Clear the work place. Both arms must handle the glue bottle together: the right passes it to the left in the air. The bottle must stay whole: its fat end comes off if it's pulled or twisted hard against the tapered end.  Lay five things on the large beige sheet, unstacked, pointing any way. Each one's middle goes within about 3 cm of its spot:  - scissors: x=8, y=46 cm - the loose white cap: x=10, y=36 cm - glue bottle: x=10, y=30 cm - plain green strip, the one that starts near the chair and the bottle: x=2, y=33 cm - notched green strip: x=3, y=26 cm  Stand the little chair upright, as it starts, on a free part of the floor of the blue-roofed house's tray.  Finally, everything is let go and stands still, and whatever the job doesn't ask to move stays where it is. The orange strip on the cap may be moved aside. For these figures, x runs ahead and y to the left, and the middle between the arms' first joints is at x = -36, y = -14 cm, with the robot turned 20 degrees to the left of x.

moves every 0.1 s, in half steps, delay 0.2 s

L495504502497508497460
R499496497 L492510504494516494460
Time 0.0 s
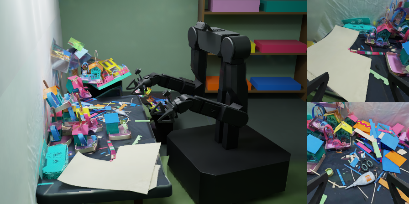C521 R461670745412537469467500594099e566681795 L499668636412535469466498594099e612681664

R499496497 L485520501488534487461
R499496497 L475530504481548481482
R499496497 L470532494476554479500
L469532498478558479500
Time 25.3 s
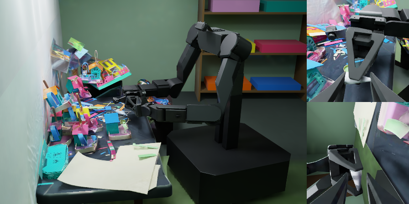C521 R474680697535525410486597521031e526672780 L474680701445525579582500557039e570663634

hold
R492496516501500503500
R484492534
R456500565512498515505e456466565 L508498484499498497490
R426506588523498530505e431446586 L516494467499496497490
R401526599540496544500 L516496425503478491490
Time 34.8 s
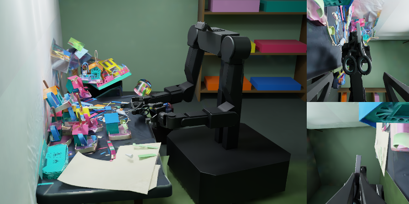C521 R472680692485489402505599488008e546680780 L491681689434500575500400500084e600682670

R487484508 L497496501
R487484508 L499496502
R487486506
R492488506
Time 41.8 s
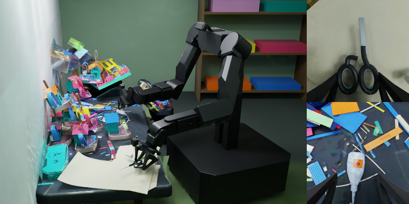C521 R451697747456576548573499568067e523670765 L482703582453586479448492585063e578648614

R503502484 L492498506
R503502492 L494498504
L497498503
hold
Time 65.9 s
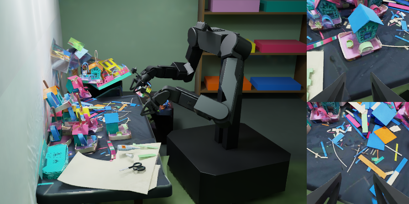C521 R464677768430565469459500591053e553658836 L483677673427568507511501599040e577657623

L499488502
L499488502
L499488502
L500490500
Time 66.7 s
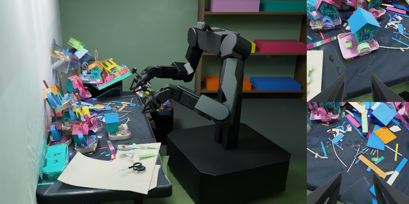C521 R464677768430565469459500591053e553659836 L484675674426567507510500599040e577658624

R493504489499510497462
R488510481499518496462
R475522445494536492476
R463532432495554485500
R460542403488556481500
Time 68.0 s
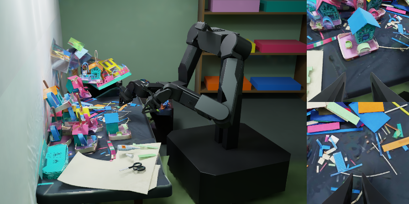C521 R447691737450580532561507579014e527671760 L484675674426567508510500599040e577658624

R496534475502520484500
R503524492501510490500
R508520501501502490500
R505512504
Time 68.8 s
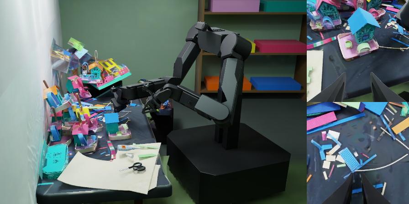C521 R443697729466585540577501564014e517658743 L484675674426567508510500599040e577658624

R498502506
R501504504
hold
hold
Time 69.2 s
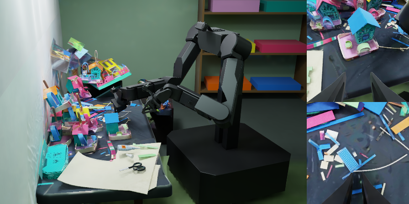C521 R443698729467585541577500564014e517658743 L484675674426567508510500599040e577658624

R493508513500498500500
R489516524500494500500
R483528541502494501500
R481544555502496501500
R487536542
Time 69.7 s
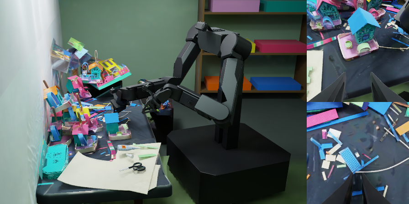C521 R441700729465585539574500567014e517659744 L484675674426567508510500599040e577658624

R494524523
R498518506
R501514503
R503510499
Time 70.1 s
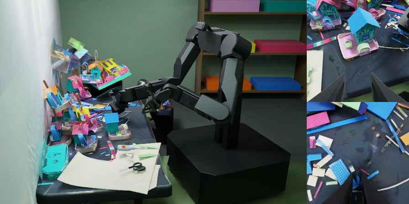C521 R439706736464585539574500568014e517661747 L484675674426567508510500599040e577658624

R503508499
R501506498
R501506496
R503506497
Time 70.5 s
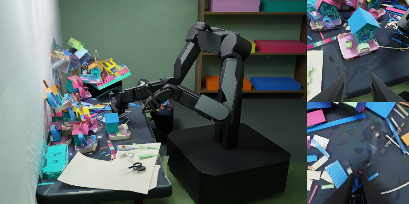C521 R439708736464585539574500567014e517661747 L484675674426567508510500599040e577658624

R505506498
R503506497
R501504498
R503504497
R505506498
R503504497
hold
R501502498500500500485
R503504499500500500485
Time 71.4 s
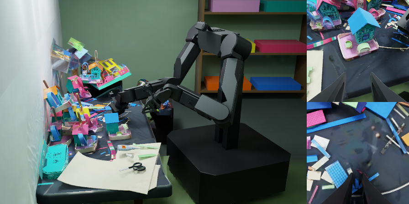C521 R439708736464585539574500567015e517661747 L484675674426567508510500599040e577658624

R503504497
R503502497
R503502497
R503502497
R503502497
R503502497
R503502497
R503502497
R503502497
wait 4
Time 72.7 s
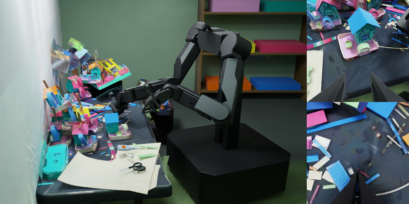C521 R439708736464584539574500567003e517661747 L484675674426567508510500599040e577658624

R500490500
R500480500
R488478509502488501497
R476480519502478505497
R464480542506476508497
R457480555507476509497
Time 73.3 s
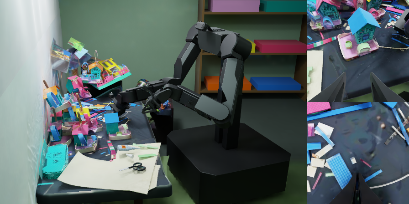C521 R441708732466588534569499573003e518662748 L484675674426567508510500599040e577658624

R455480554507476509497
R461480545506474508497e486508576
R467486539506480508497e486504563
R468490542507486509497
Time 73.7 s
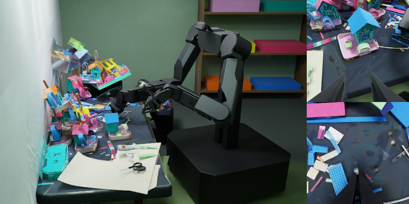C521 R437708735459587525552500585003e519665757 L484675674426567508510500599040e577658624

R480496527502494505497
R488500523
R488498523504502506497
R488496523
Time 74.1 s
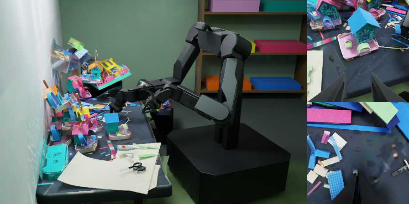C521 R434708737454586522544501590003e518666763 L484675674426567508510500599040e577658624

R490498522
R490496522
R490498522
R491496520
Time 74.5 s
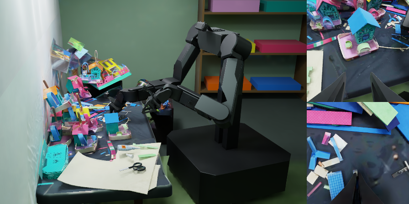C521 R433708737453585522544501590003e518666763 L484675674426567508510500599040e577658624

R493498521
R492498516
R492498516
R495498507
hold
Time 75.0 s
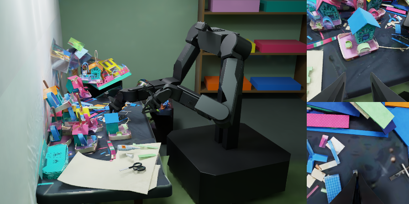C521 R433708739452585523544500590003e518666764 L484675674426567508510500599040e577658624

R499498496
R499498496
R503496491498500499514
R506494483498500499507
R509478482
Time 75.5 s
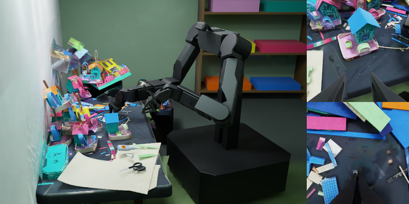C521 R432708740453585524545500589004e518666765 L484675674426567508510500599040e577658624

R509464480
R504454459
R499448442500496506500
R500462434498496506500e480480472
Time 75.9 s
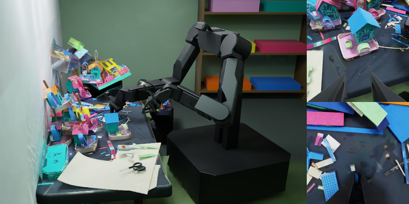C521 R435706740456586525546498589010e517665764 L484675674426567508510500599040e577658624

R498464421495494507500e480478465
R500478445499494504500
R503490467
R503492480
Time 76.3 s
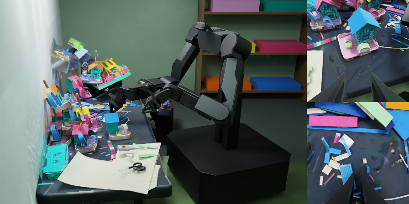C521 R435701732454585525546499589010e514663762 L484675674426567508510500599040e577658624

R501490479
R501488479
R501488479
R500488481
R499490485
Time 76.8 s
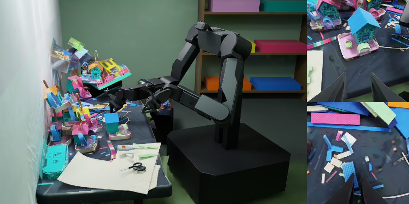C521 R435701731454585525546498589010e514663761 L484675674426567508510500599040e577658624

R498492493
R499496497
hold
hold
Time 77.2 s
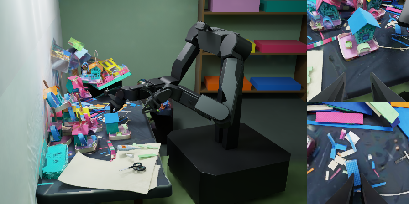C521 R435700729454585525545499589010e514662760 L484675674426567508510500599040e577658624

R496512494
R492526493
R499540491
R503548499500502494500
R504542506500502494500
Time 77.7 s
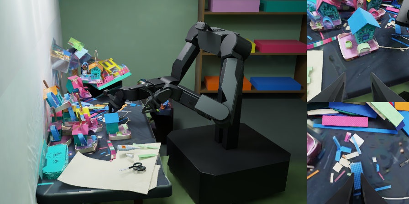C521 R433701728450584524544501590010e514662758 L484675674426567508510500599040e577658624

R504530506500502494500e492494506
R501518509e487494512
R490506522
R485510537
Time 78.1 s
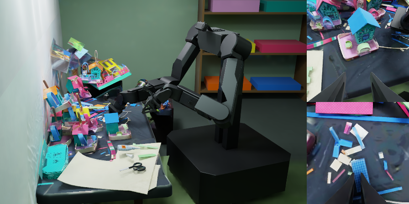C521 R434707725453585522545502589010e514662756 L484675674426567508510500599040e577658624

R479510548
R481510546
R485510541
R492498535
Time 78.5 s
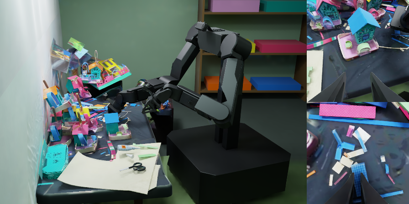C521 R432706726452585522543501590010e513661757 L484675674426567508510500599040e577658624

R494484530
R487480548e482496545
R481480561e484498558
R478490575
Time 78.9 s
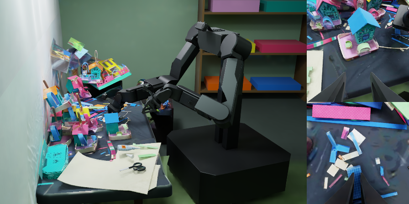C521 R432706729455586522544500590010e512660759 L484675674426567508510500599040e577658624

R485500571
R497508544
R503512529
R503510520
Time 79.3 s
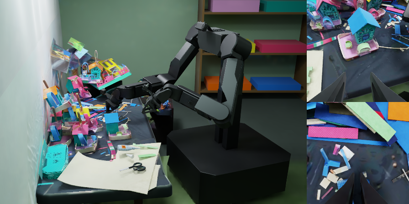C521 R429702737452585523544501590010e509660766 L484675674426567508510500599040e577658624

R502508520
R501508522
R501508522
R499506515
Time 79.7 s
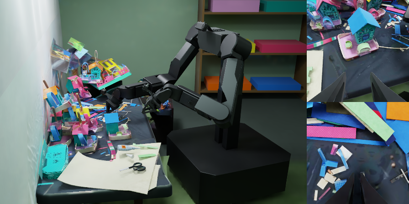C521 R429702738452585523544500590010e510660767 L484675674426567508510500599040e577658624

R501502504
hold
hold
R501500498500500500511
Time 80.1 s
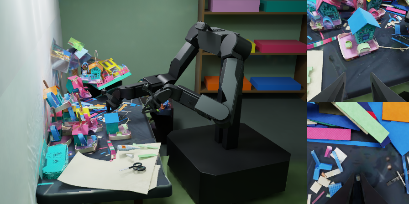C521 R429703740453585524545499589010e510661769 L484675674426567508510500599040e577658624

R500500500500500500511
R500500500500500500507
hold
hold
hold
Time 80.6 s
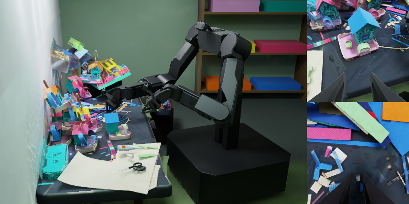C521 R429703740453585524545499589020e510661769 L484675674426567508510500599040e577658624

hold
R503510499
R506518500
R509526499
R508528494
R505520491
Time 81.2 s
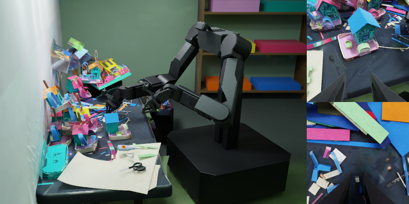C521 R429704741452584524545500589020e510661769 L484675674426567508510500599040e577658624

R509518486
R508514484
R509512482
R510510484
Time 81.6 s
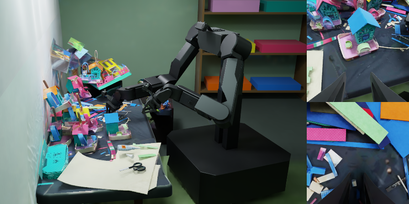C521 R428706742452584525546500589020e511662769 L484675674426567508510500599040e577658624

R508508484
R508508484
R507506487
R502504494
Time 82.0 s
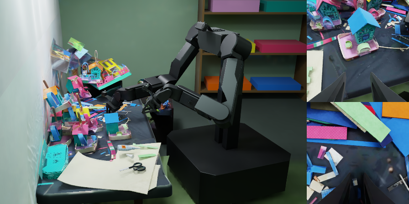C521 R429707741452584524545500589020e511662769 L484675674426567508510500599040e577658624

hold
hold
hold
R499502502
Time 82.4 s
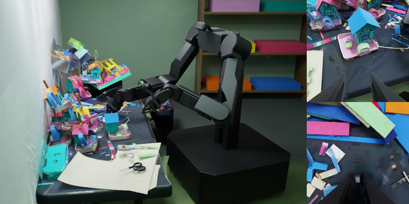C521 R430708740452585524545500589021e512662768 L484675674426567508510500599040e577658624

R497504501
R497504503
R497508503
R498506506
R500506506
R500506506501500498478
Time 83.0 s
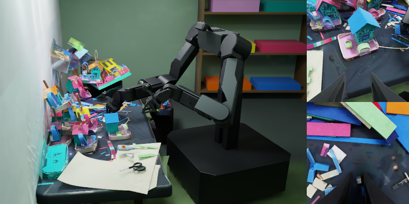C521 R429708740452584524545501589022e511662767 L484675674426567508510500599040e577658624

R500506506501500498478
R502502505501498498492
R502502505501498498495
R502502507500498500495
